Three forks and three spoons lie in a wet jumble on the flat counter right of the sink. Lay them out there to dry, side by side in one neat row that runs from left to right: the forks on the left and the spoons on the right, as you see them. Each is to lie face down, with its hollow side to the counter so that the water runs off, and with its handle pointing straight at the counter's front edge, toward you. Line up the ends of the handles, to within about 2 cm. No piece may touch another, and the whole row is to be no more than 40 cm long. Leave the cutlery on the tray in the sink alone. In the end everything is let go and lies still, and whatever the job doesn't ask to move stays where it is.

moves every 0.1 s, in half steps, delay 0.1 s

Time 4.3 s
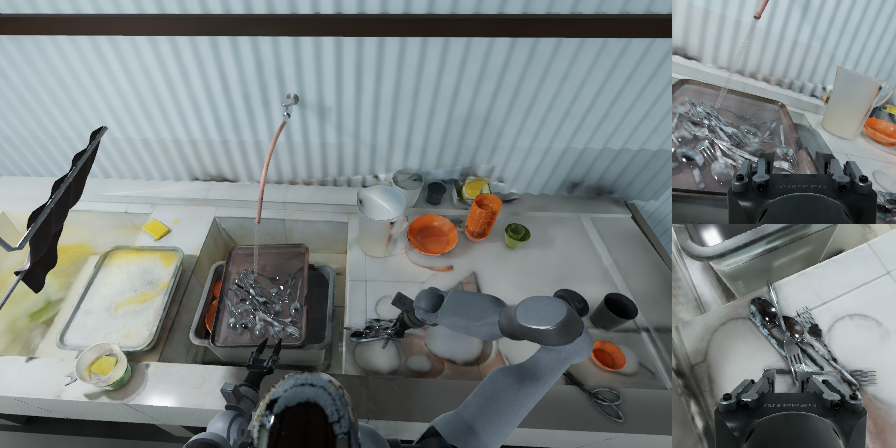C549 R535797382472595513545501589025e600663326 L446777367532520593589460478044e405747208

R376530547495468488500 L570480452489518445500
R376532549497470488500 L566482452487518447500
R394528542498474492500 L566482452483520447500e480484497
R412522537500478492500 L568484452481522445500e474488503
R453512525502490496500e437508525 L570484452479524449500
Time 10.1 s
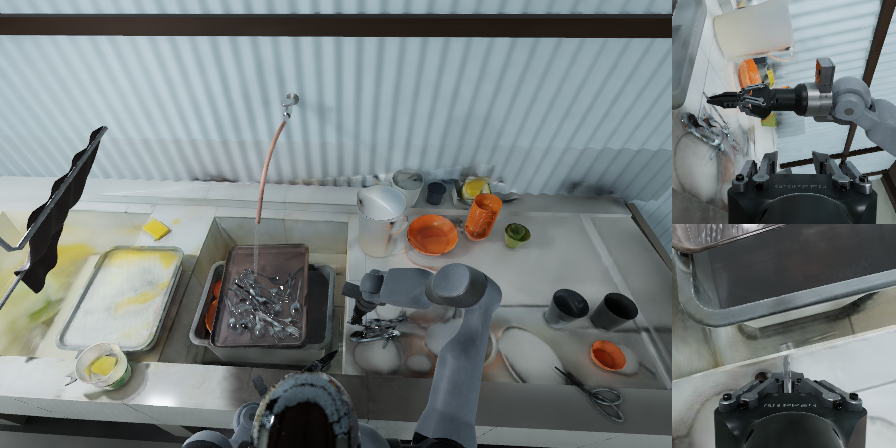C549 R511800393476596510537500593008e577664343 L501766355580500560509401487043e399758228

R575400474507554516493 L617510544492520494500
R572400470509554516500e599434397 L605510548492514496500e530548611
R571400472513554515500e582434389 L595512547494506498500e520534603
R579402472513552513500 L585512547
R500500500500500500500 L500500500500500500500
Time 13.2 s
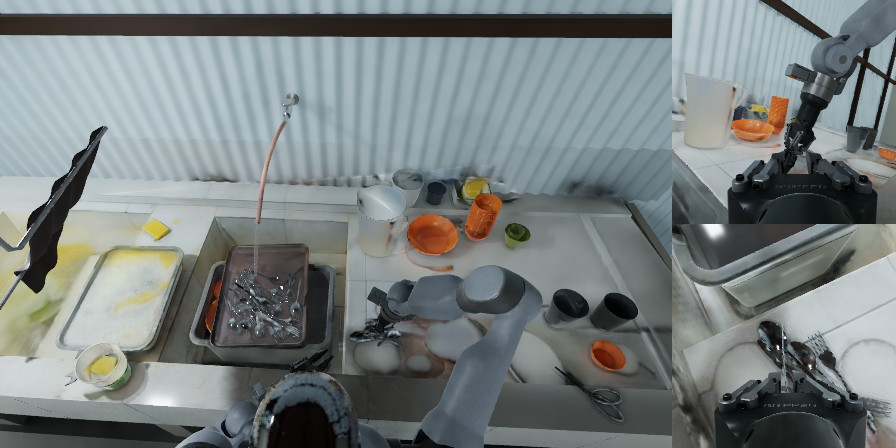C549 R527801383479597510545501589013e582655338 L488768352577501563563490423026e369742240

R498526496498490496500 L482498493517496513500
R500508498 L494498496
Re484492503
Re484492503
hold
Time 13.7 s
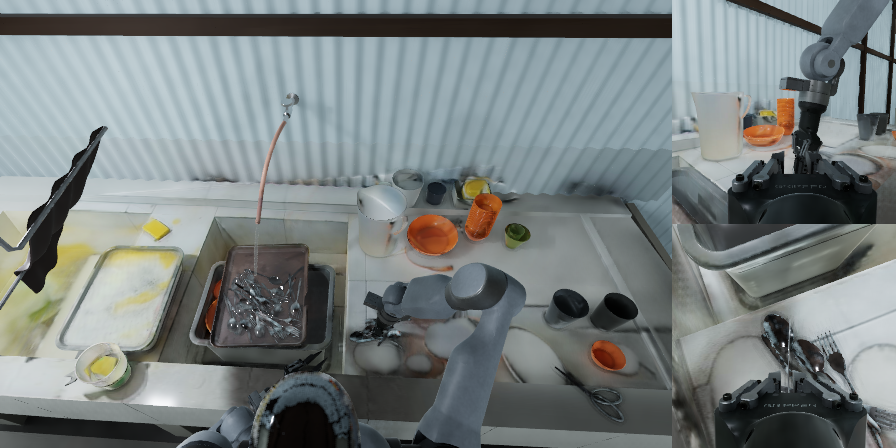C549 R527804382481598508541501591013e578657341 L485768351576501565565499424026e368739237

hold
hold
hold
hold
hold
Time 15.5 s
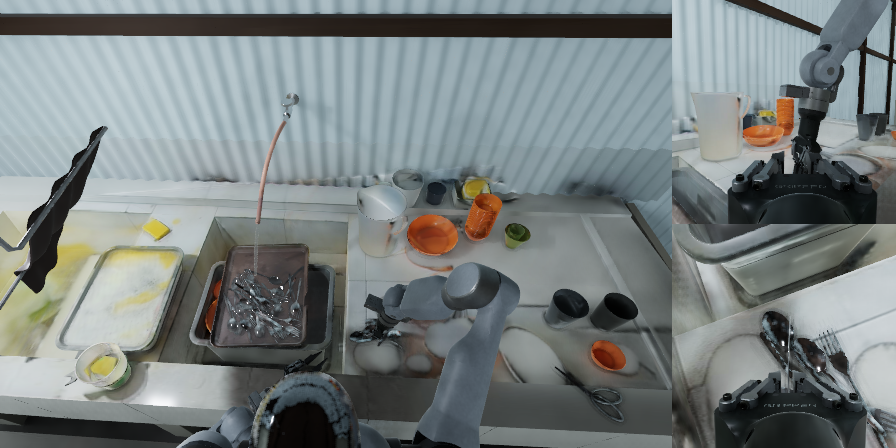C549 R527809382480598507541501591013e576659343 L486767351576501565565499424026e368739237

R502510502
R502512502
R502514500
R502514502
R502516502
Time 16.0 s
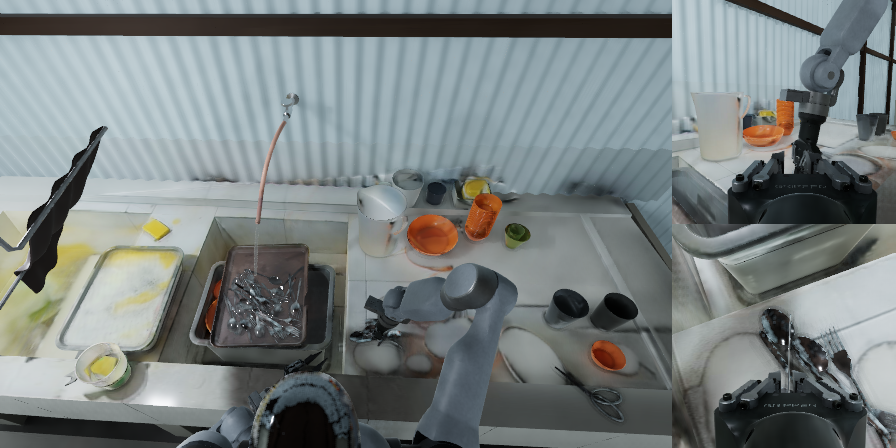C549 R527811382480598507541501591013e576661344 L486767351576501565565499424026e368739237

R502514502
R502514502
R502514502
R502512502
R502506502
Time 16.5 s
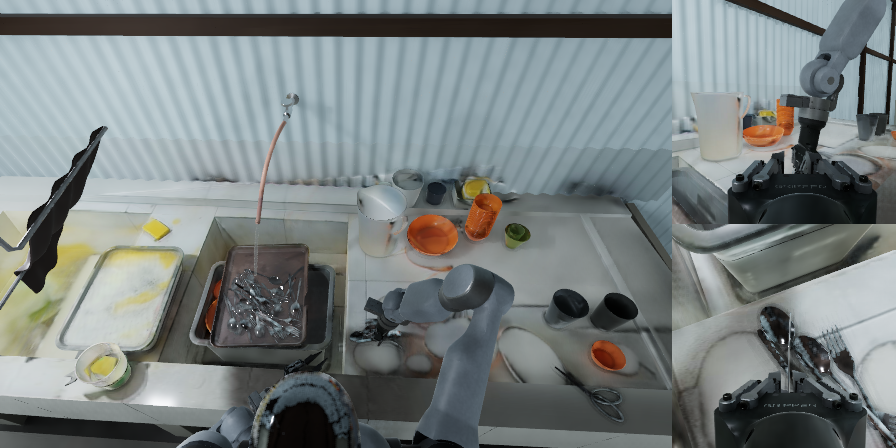C549 R527814382480598507541502591013e576663345 L486767351576501565565499424026e368739237

R502502502
hold
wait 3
R500502500500500498487
R500502500500500498487
R500500500500500500493
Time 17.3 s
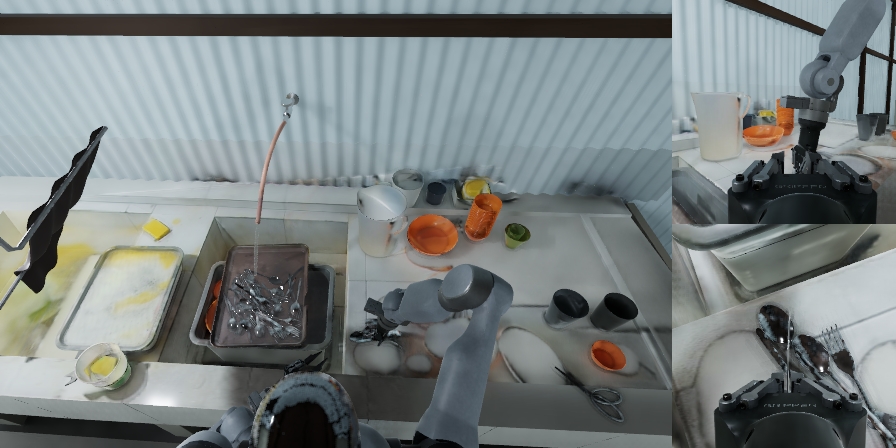C549 R528814382481598508541501591002e575664345 L486767351576501565565499424026e368739237

hold
hold
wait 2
R500486500
R500472500
R500456500 L502500502
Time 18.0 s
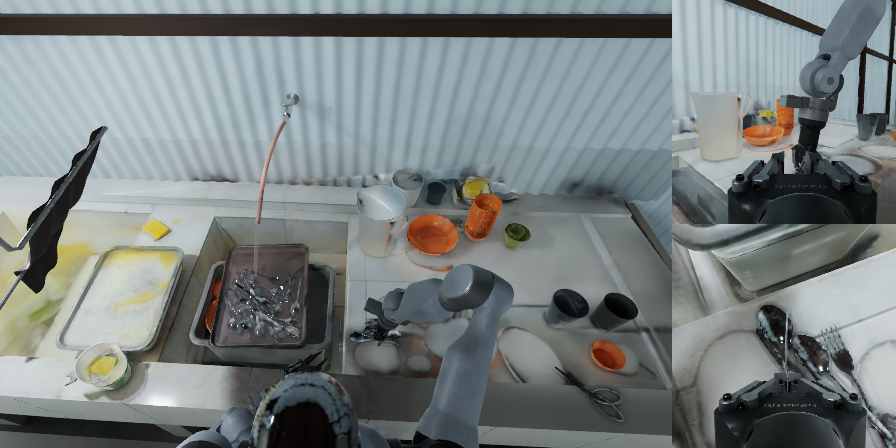C549 R528812383481598508541501591002e576661344 L486767351576501565565499424026e369740238

R502446498 L504500502
R512438499500486500499 L527502509502504500500
R524434499498476500499 L549502515502508500500
R540428504500464500499 L574502526500510498500
R550424505502456500499 L590504531500514498500
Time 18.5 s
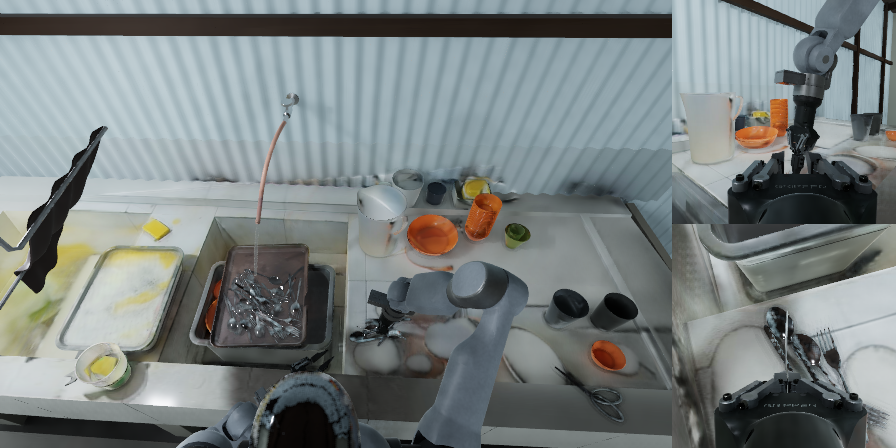C549 R532797382480598503525502597002e578651338 L495768353579501561561499421026e374747243

R558424507502454498499 L598504535500516500500
R559426509502454498499e524462461 L598506537500514502500
R559430511502454498499e528470462 L596502539500510500500
R557434511502452500499 L592504541500508498500
R557438511502452500499 L587506547
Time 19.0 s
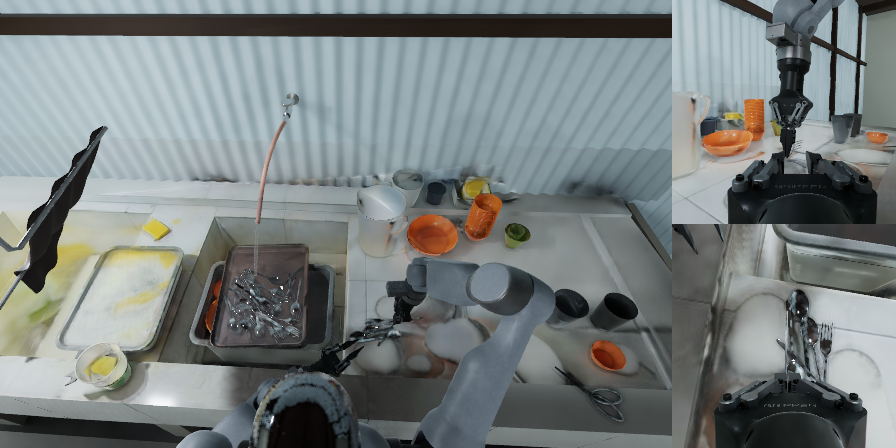C549 R546779382481598494480502598002e582641329 L519768362586500551551499414026e389763258

R559440509502454500499 L583506550
R550448507502460498499 L577504546
R540458508504468498499 L569504544
R522476505502484500499e515498487 L560506539
R510492503e512504493 L554506535
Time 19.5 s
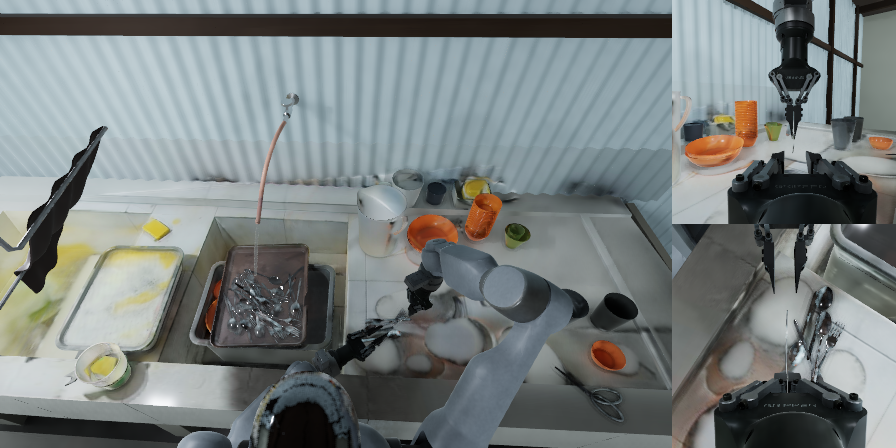C549 R557768383484598490450501587002e585637324 L538768373586500551551499414026e405772270

L544506528
L535504524
L519504513e507500526
L506502506e497498516
hold
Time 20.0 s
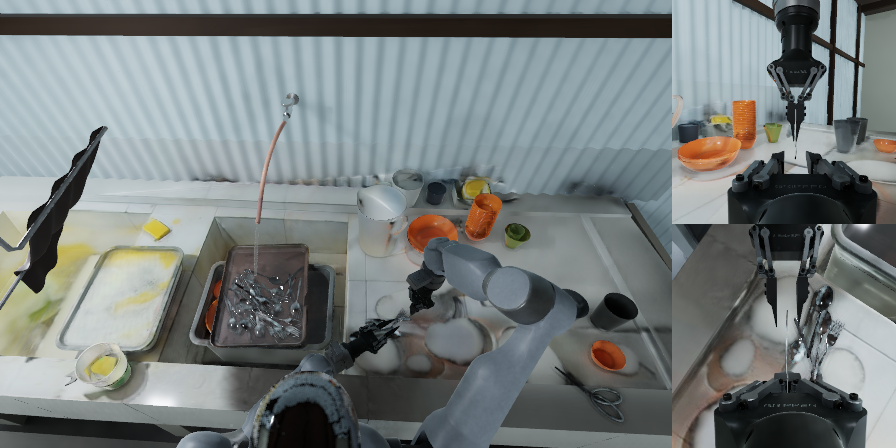C549 R557768383483598490450500587002e586638324 L545769377586500551551498414026e412773276

hold
hold
L502496504500500502474
L504492504500500500474
L504490502502500500484
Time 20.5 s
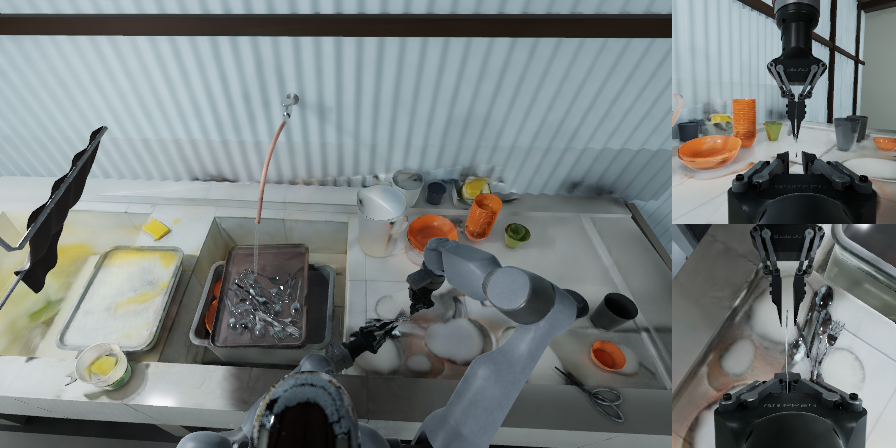C549 R557768383484598490450500587002e586638324 L545769377586501551551499414002e411773277

L502494502e495498510
L502494502e495498510
L500494502
L500494502
L500494502
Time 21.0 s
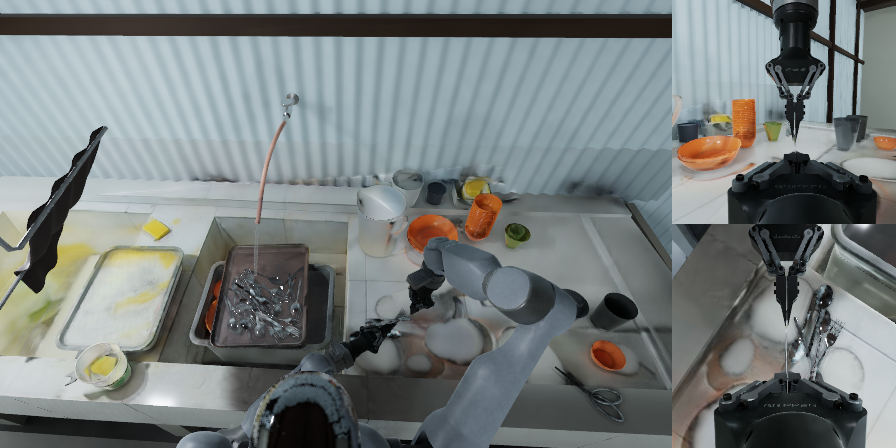C549 R557768384484598490450500587002e586638324 L545769377586501551551499414002e411773279

L500494502
L500494502
L500494502
L500494502
R500500498500500500526 L500496502
R498500498500500500525 L500496502
R500500498500500500520
R500498502500500500505 L502508496
L502508496
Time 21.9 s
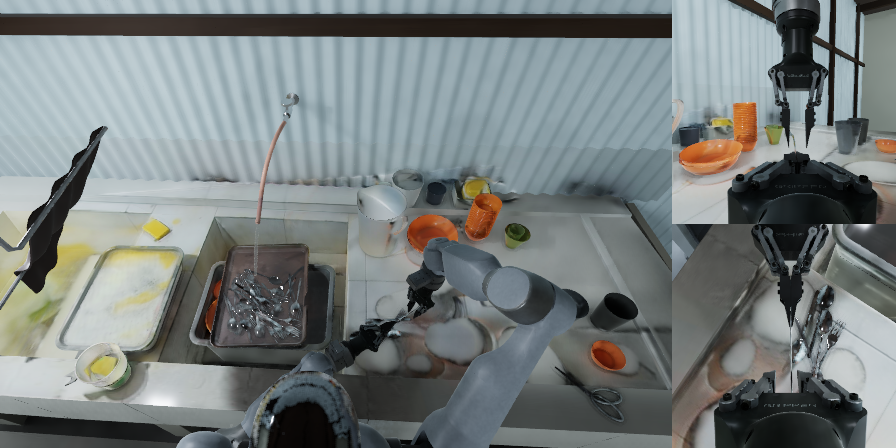C549 R557768383484598490450501587025e586638324 L545767378586500551551500414001e411773279

L502506496
L500506496
L500504498
hold
R498500500502500498500 L500502500517500509499
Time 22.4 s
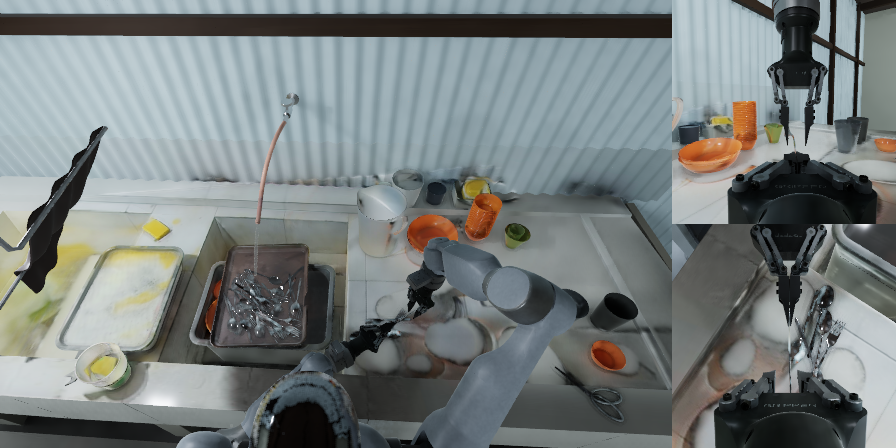C549 R557768383484598490450501587025e585637324 L545768378586500551551499414001e410772280

R496500498504500496500 L500500500531500520499e474488531
R492502494507500490500 L498500502550500531499e462480546
R490502493509502483500 L498494502566502538499
R487502489509502481500 L500496498570504540499
R487504489509500481500 L500496500570502540499
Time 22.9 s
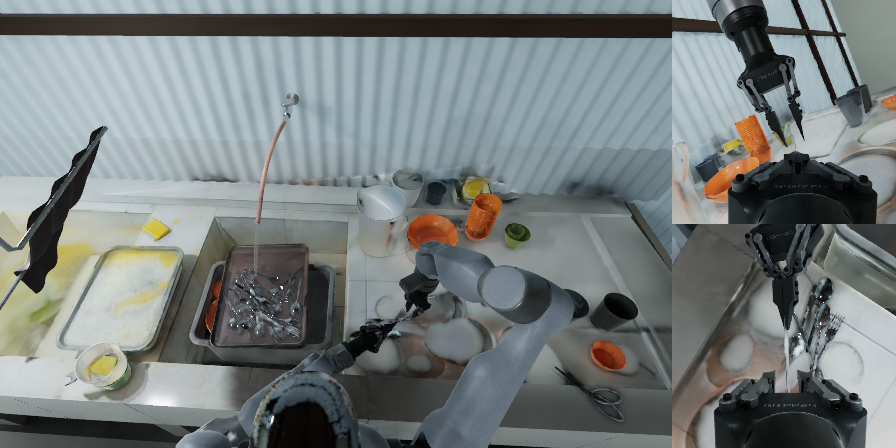C549 R555769383494600497452500588025e581633323 L545768378586501551543553426001e404769288

R487504487509500481500 L500496500570502540499
R485504489509502479500 L500498498568502540499
R483502489511502479500 L498498502568500540499
R481502489511500481500e472490504 L500498500568502540499
R485502487507500486500e486496505 L500496500560502535499
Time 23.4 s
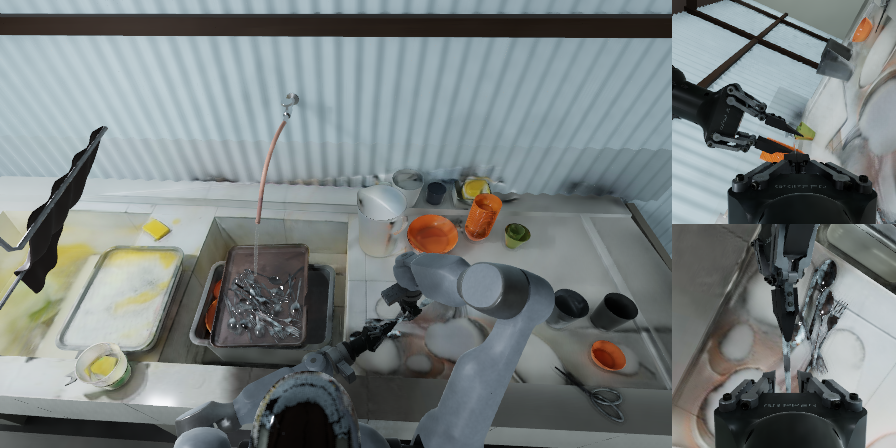C549 R553769381512599506455500589025e572629324 L546768377586501550512596477001e398763297

R487504491505500488500 L498498502550500529499e489486521
R492504494504500492500 L498500500527500515499e496496506
R494502494 L496500502506500504499
L496500504
L498500504
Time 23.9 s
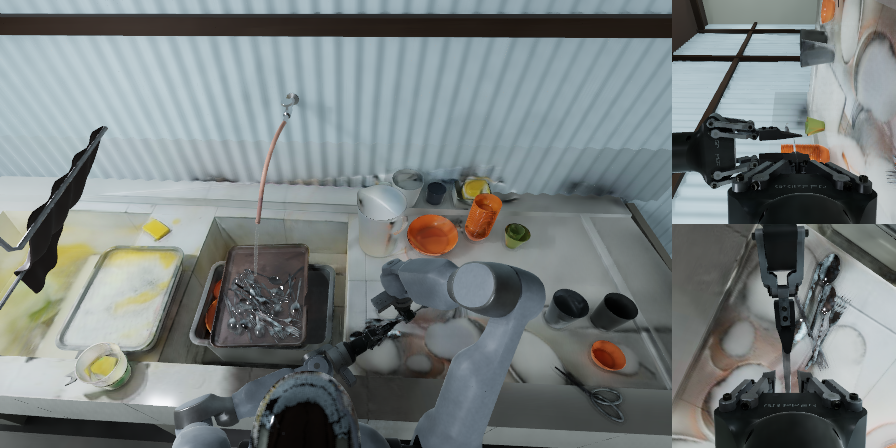C549 R551770380517598508455501589025e569628325 L546768377586501550500600498001e397761301

hold
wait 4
R498498504500496500475
R496496506500492500475
R498496504500494500485
R500496502500498500494e514504499
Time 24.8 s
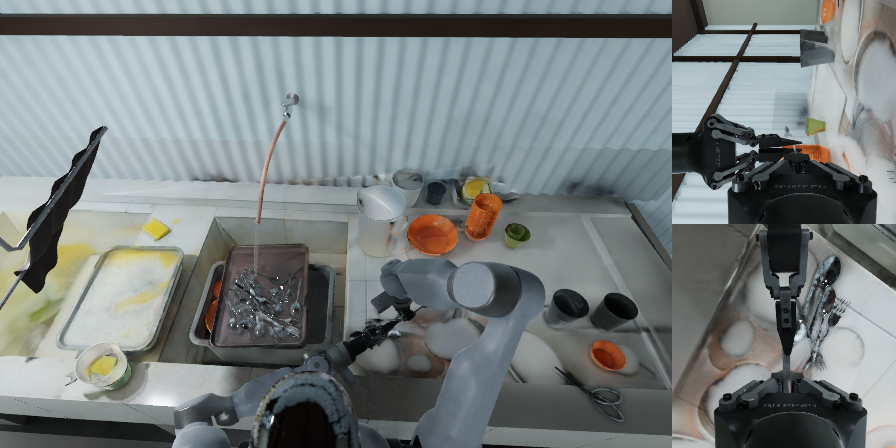C549 R550769380517598509452500588007e569628325 L546767377586501550500600499001e397761301

R500498500500498500494e514504499
R500500500500500500494 L498504500
L498504498
L498504498
L500504498
L500504498
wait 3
L490502497500500500540
L481502491500500500540
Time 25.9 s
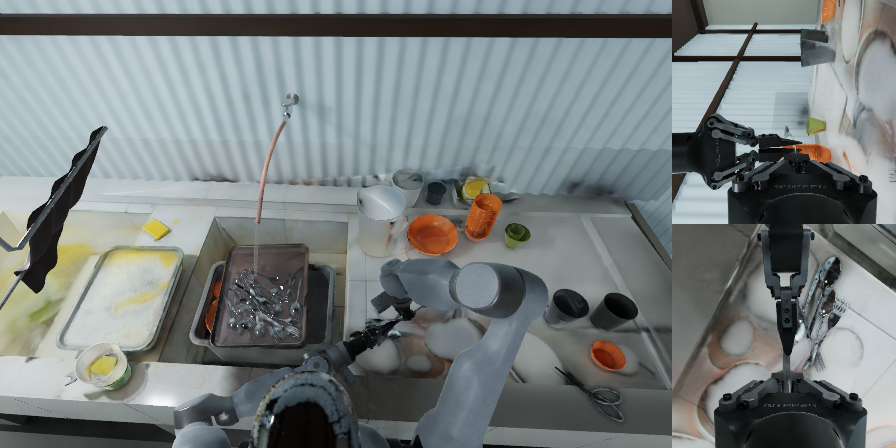C549 R550769380517598509452501588007e571629324 L545768377586501551500600498009e394760300

L459498474500500500532
R502500502e518508499 L446482461500500496513
R517504509500496500494e528514500 L425480454498498494500
R527510513500494502494 L415476451498496492500
R557528515498478502494 L407476449495492490500
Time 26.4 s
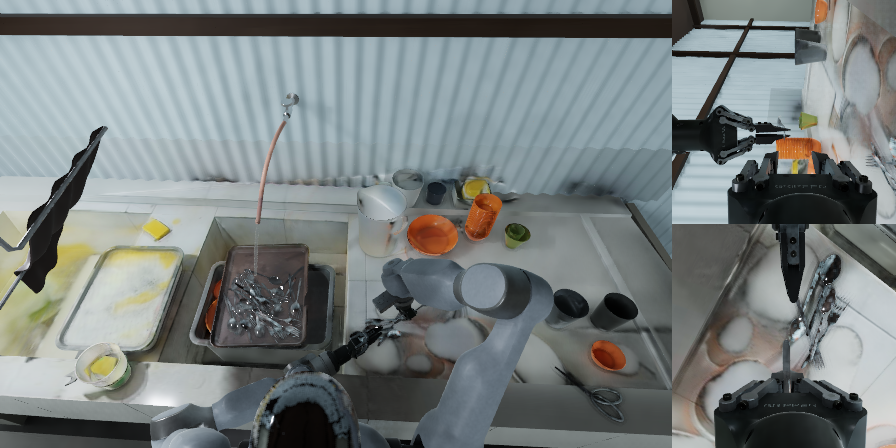C549 R553770382517598510449500586007e575631324 L527770369585503553499600495041e381754291

R581546518498464502494 L407476449491488490500
R601566511496454502494 L405476449491488488500
R606576506496446504494 L405472449491488486500
R612580504494444502494e574558498 L403478453491488488500e438432431
R612580504494444502494e572566498 L405478453491488488500e443426437
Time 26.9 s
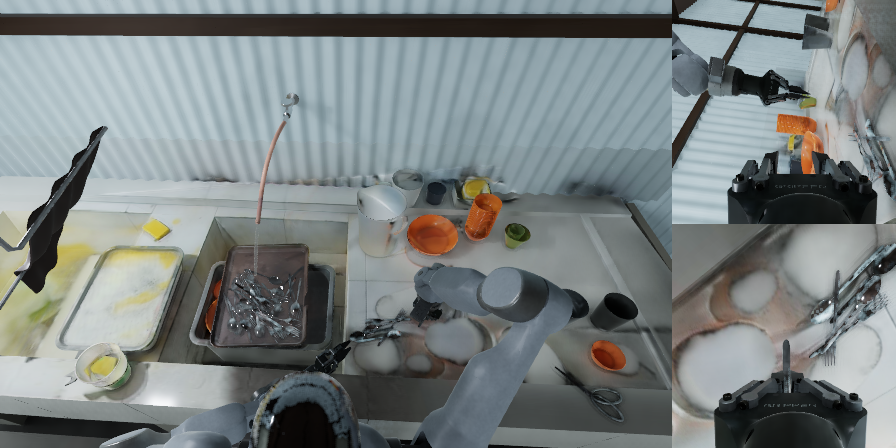C549 R573783386509599513419500558007e585638324 L504769358579503562507599487041e364741276

R607580508496444502494 L405480453491486488500
R610580506496444502494 L405480455491486488500
R592576505494454500494 L422482460493490490500
R580572504496466498494 L436482469496492492500
R544562504498480500494 L469484484500496494500
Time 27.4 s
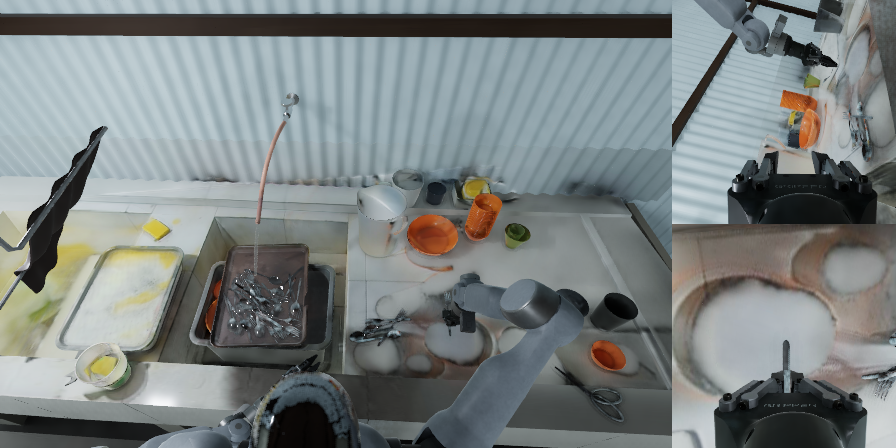C549 R599803388501599512400500508007e597654327 L478768346571503571516597480041e351721266

R526558499500494500494 L496486496
R508546502 L504486502
R500538500 L504486504
R498524500 L504486504
R498516500 L504486502
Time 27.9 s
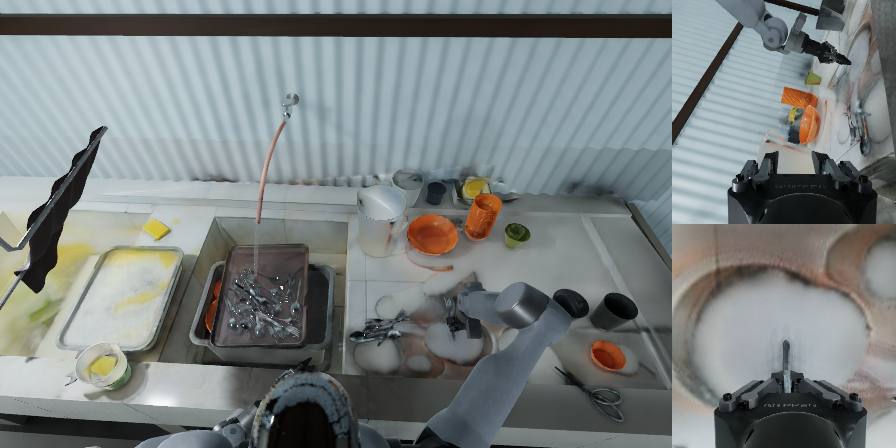C549 R602814388500599512400500506007e598663330 L477768346570503571517597480041e350717265

R498508502 L504488502
R498504502 L504492502
L502496502
hold
hold
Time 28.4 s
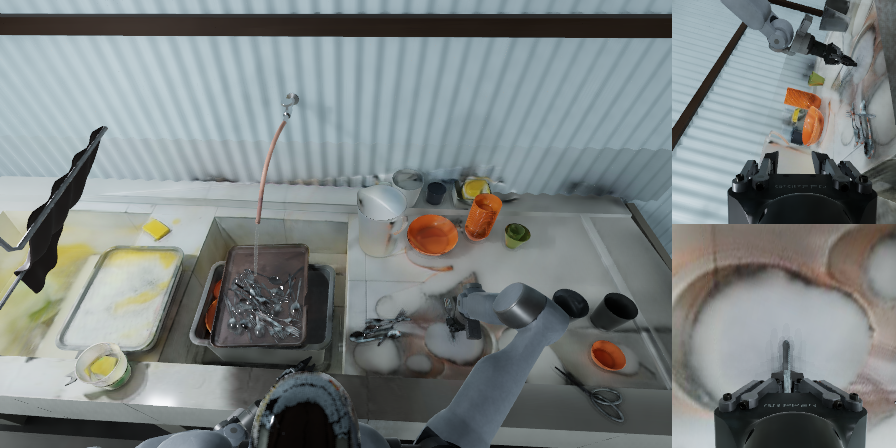C549 R602815388500599512400500506007e598664331 L477766346571501571518596481041e350717265

hold
R498500500500500500514 L500500500487500487500
R498498500498500500510 L500500500475500473500
R498478498498500500507 L500500500462498462500
R500458498 L498502498453498454500
R476442503500514500500 L500500496453500450500
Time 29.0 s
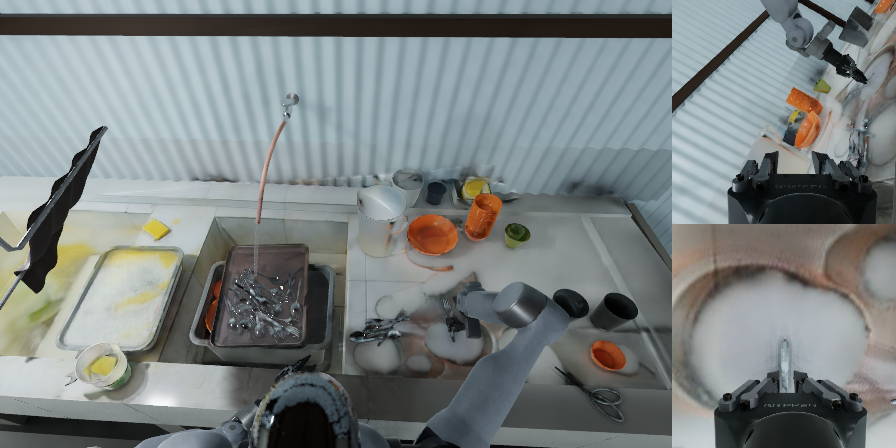C549 R601811388500599511400499506016e597661331 L477766346570501571542580457041e350717265

R454438500498528500500 L500500498453500452500
R410450503496544500500 L498506498451500455500
R382462506494558502500 L500504496451500453500
R364476503492562504500 L500502496453500452500
R368482505492564502500 L500502498453500452500
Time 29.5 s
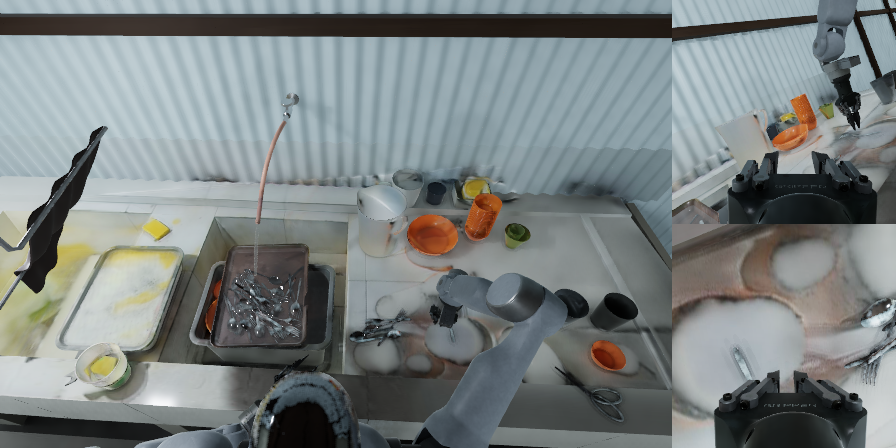C549 R580800389503600506414499551016e590654332 L477765346570500572569528433041e350717265

R366498503492564502500 L500504498453500452500
R366510501494564504500e466530536 L500504498453502452500
R370520501496564506500e474544535 L500504496453502452500
R368526503496566508500 L498504498453500454500e499500490
R388524502496554506500 L500504496453500454500e501502486
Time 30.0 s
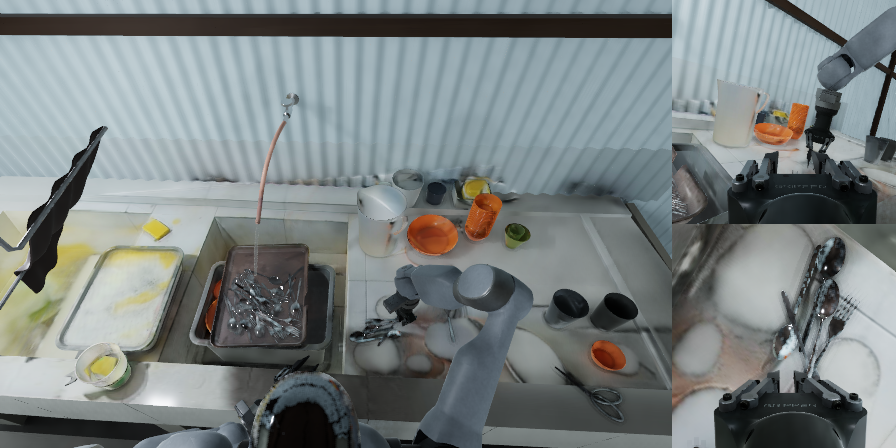C549 R547802390500600501461500592016e580659341 L477766346570501572567465435041e350717266

R406518503496544504500 L500500498453500452500
R450510505498524502500 L500502498453500452500
R482502505e502512504 L500502498453500452500
L500502496453500452500e505508478
L502500496453500452500e505510474
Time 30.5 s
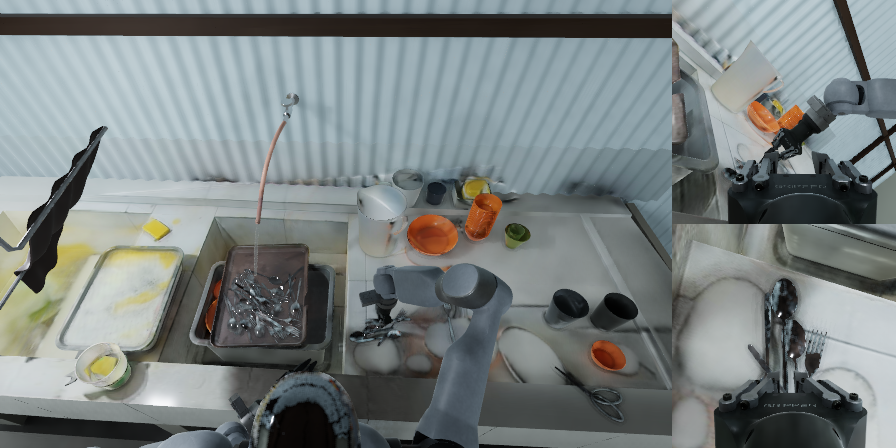C549 R535805391499600499479501598016e576664345 L477766346570501572540417462041e350718264

L500502496460500458500
L500502498468500466500
L500504498483500483500
L500502496
L500502496
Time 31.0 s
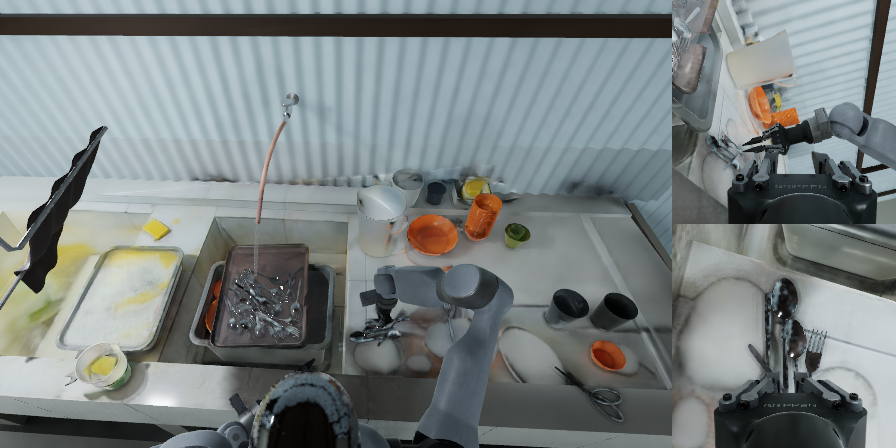C549 R535805391499600499479501598016e576665345 L477766346569501572519403483041e351719261

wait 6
R500506500
R500510498500498500500
R500512498
R500512500
R500512500
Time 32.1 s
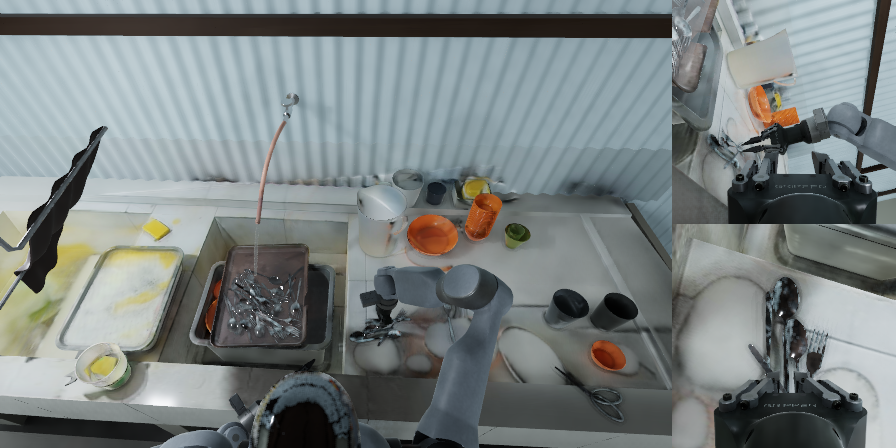C549 R535806391498600499478501598016e576666345 L477766346569501572518403483041e351719261

R500512498500496500500
R500514498
R502516498
R502514498
R500514500
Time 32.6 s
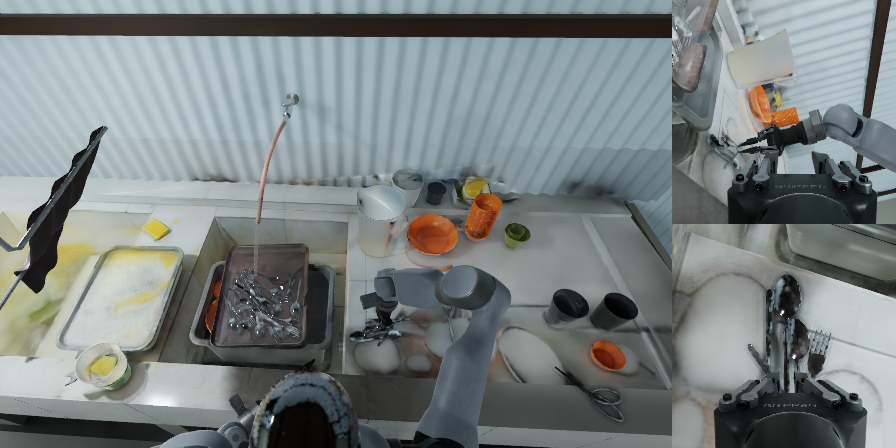C549 R536809390498600499477501597016e576668346 L477766346569501572518403483041e351719261

R500514500
R500514500500496500500
R500514498
R500514500
R500514498
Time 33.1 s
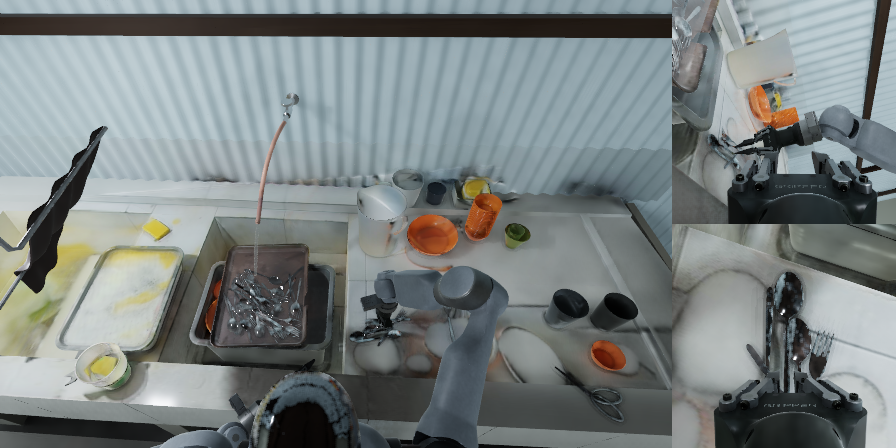C549 R536812390498600499476501597016e575670347 L477766346569501572518403483041e351719261

R500514500
R500516500
R498514500
R498514498
R498514500e504516502
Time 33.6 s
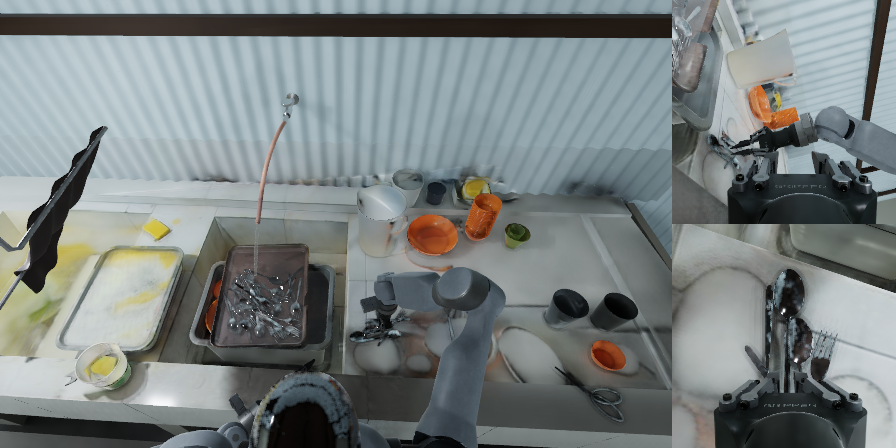C549 R536815390498600499476501597016e575672347 L477766346569501572518403483041e351719261

R500512500e506514500
R498506498
hold
hold
hold
R500502500500500500484
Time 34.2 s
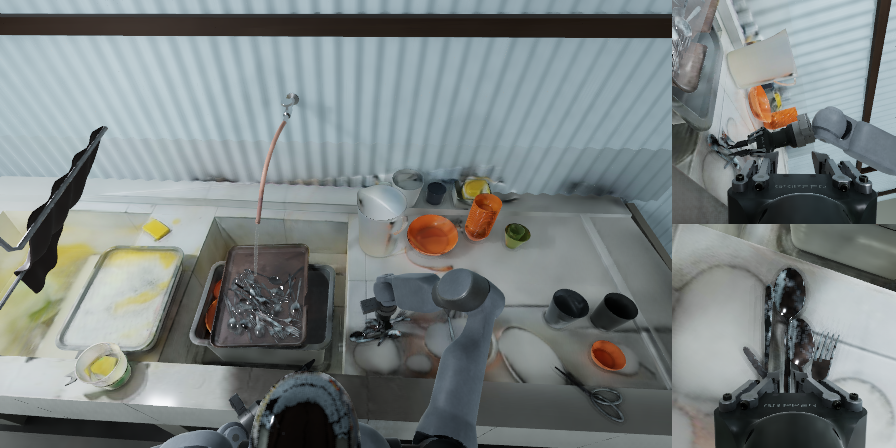C549 R536816390499600499475501597016e576674348 L477766346569501572518403483041e351719261

R500502500500500500484
R500502500500500500492
R500500500500500500494
R500500500500500500494
R500500500500500500494
R500498498498500508494
R498494498497500514494
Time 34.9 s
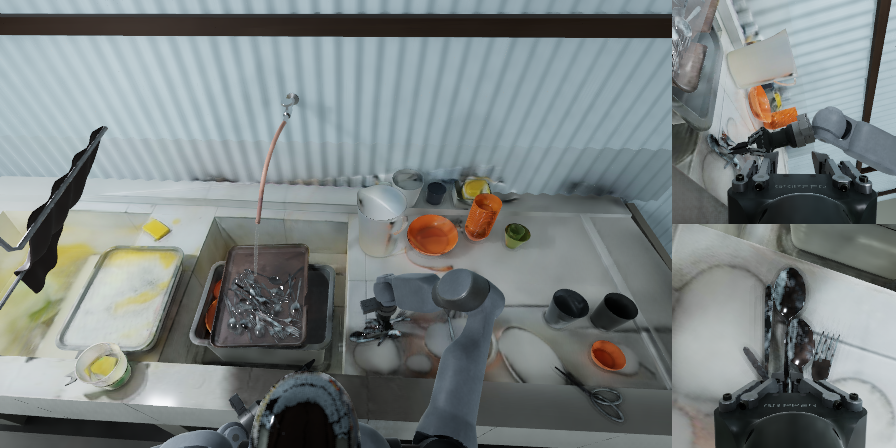C549 R535816390496600498475501597007e577674347 L477766346569501572518403483041e351719261

R500490500495502520494
R498486500493502522494
R494484498495502518494
R484484499497502514494
R476480493498500508494
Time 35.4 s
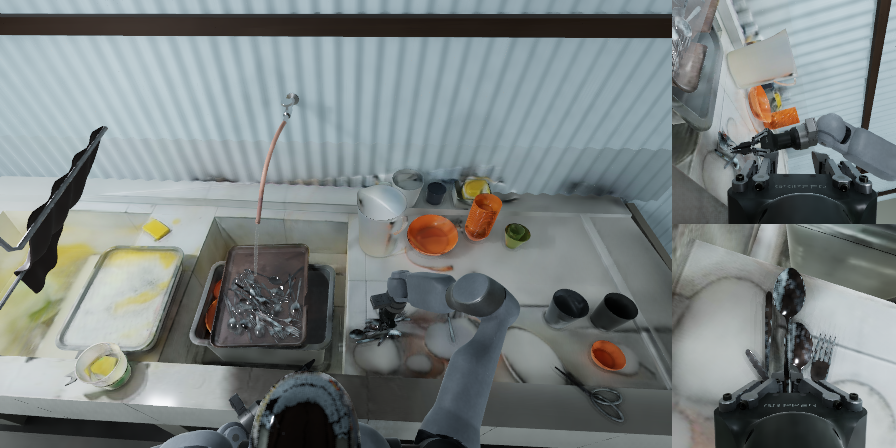C549 R534813390480598494476501597007e583674344 L477766346569501572518403483041e351719261

R476476495
R478460493500494500494
R484448495500490498494
R494440496506468492494 L502500502
R502440494507450486494
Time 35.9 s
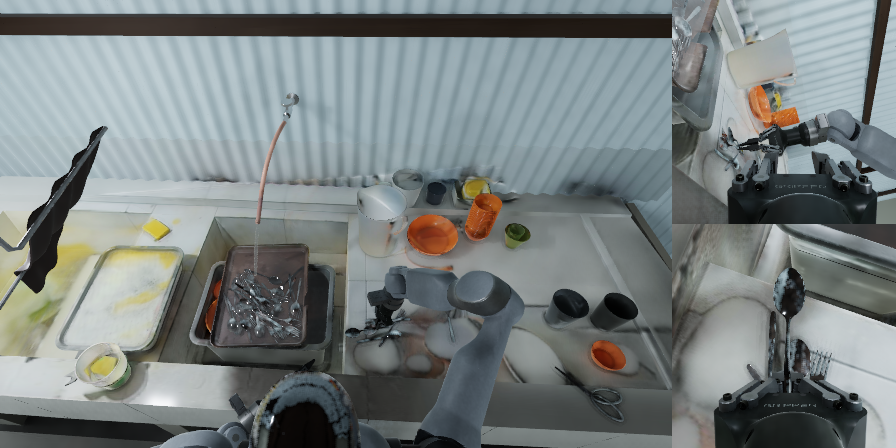C549 R531804389483598494466500594007e582668343 L477766346570501572518403483041e352721261

R507440488511436479494 L529502510498506498500
R511444489517428477494 L553502521498510498500
R509444485519424479494e485436479 L584500538498516496500
R509444483519424483494e498438470 L609504544494520494500e561612513
R507444480517424489494 L619502552496520494500e578620526
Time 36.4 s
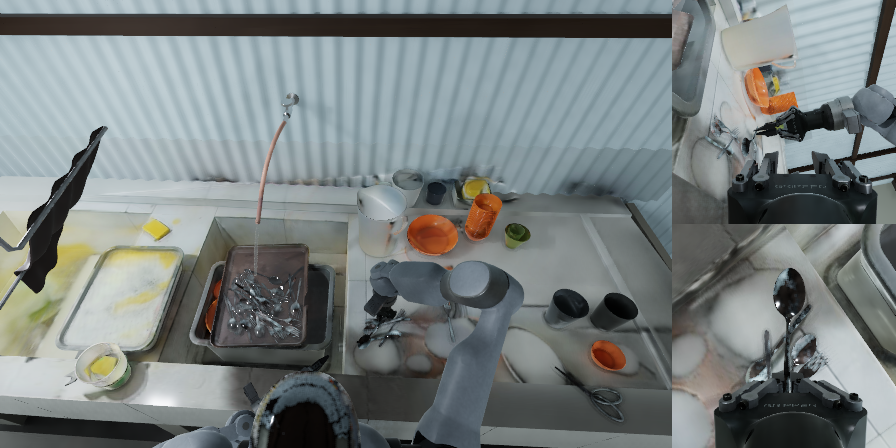C549 R534790387503600505416500554007e578652339 L494767351578502563514402485041e359734265

R511442481518424493494 L619502554496520494500
R515444479514424497494 L613504556496518496500
R515444479510424499494 L607504554496514498500
R515444481510424499494 L595504553498506498500e589570547
R513442483510426501494e578488428 L587504551e588560539
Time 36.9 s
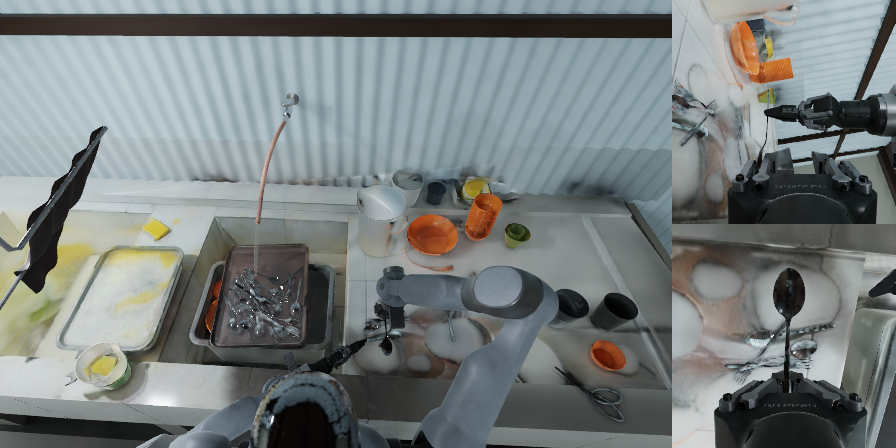C549 R537776385497598520401500484007e586641326 L523768364586501551509401487041e379757276

R511452483508438504494e571496434 L577506548
R505460488506450508494 L573502548
R506478492502474504494 L566502542
R504492496e487478491 L562502537
Re468468502 L550504531
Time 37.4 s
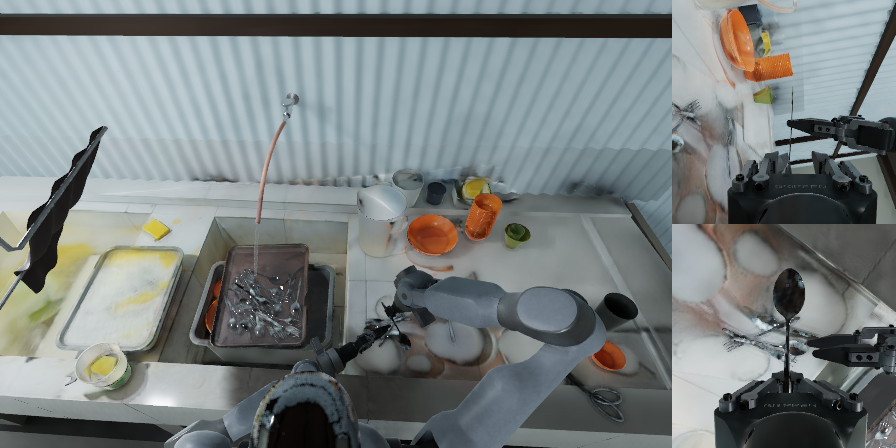C549 R539769383486597521413499451007e597639315 L541768375586500552508401487041e397766285

L541504526e547516517
L523504515e528510504
L506500506
hold
hold
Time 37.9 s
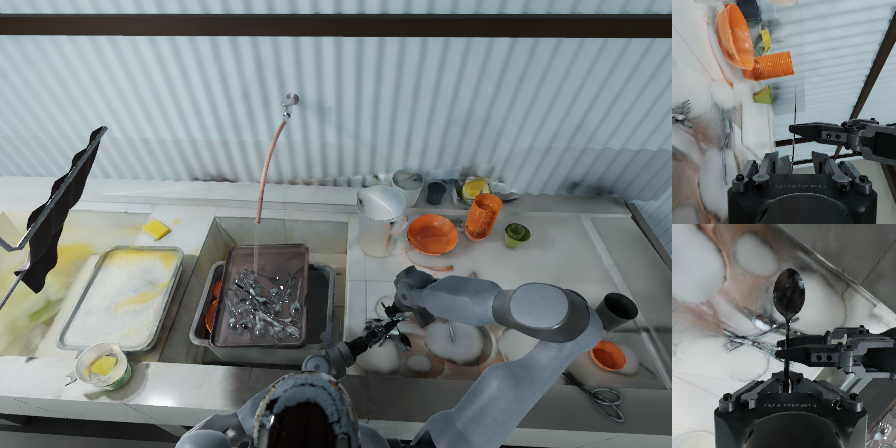C549 R539768383487597521413499450007e594636316 L546768378586501552508401487041e404769288

hold
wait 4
L502502502506502506460
L502504504515502509460
L500502506510500505470
L498504504502500502491
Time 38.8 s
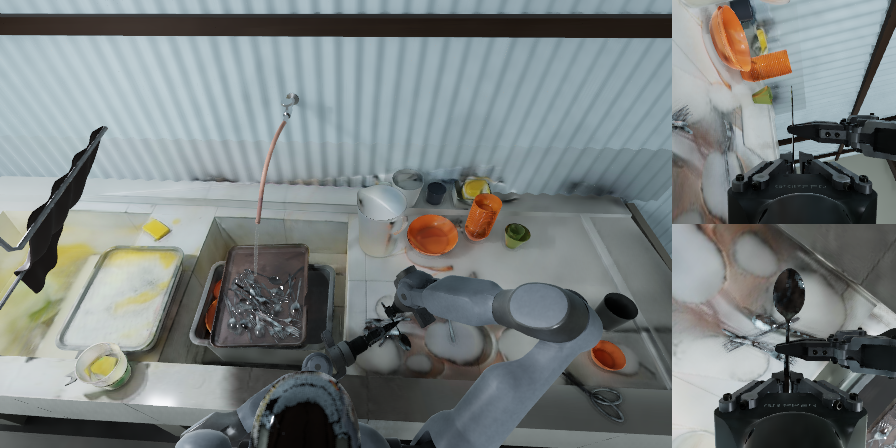C549 R539768383487597521413499450007e593636316 L546769378586501551513403481002e404768290

hold
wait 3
R502496500500500500522
R502492498500500500522
R506476492500500500518e485470481 L500500500508500504499
R507462488500500500506e482458467 L500500500514500507499
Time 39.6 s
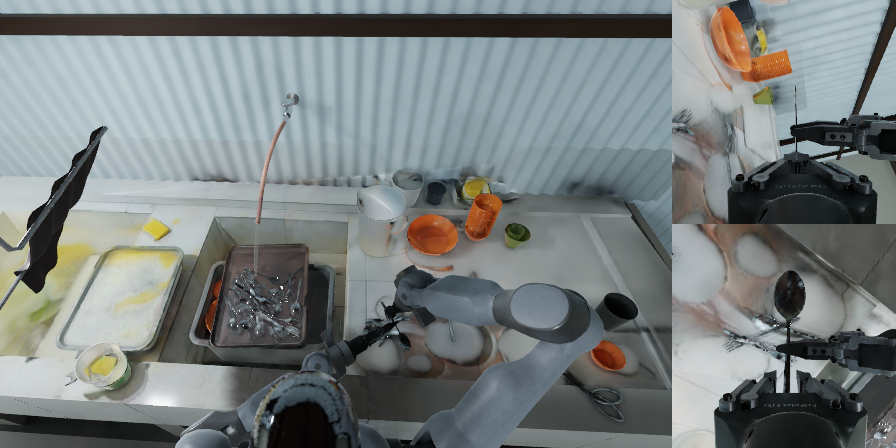C549 R539767382487597521413499450025e593635315 L546769378586501551513403480001e403768291

R511468485 L500502500537500522499
R513482479 L500502500558500535499
R512494471 L500500498568500540499
R513498473e489476477 L502498496574502544499
R513500473e481472479 L502500496577502546499
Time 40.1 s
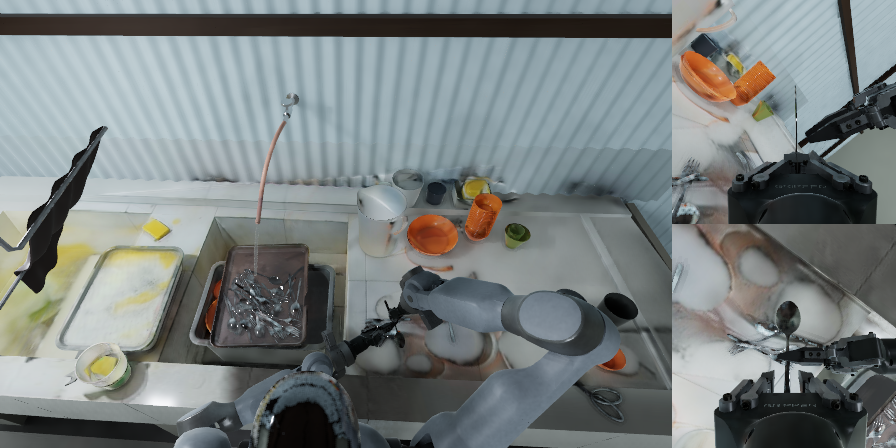C549 R542762377487597521413499450028e593629307 L546769378586501551539435435001e399764298

R517498475 L500498498576502544499e487482527
R515498475 L502500496574502544499e491486521
R513500475 L500502500574500544499
R511500475e493484478 L500498498577500546499
R511498473e489480479 L502500498577502546499
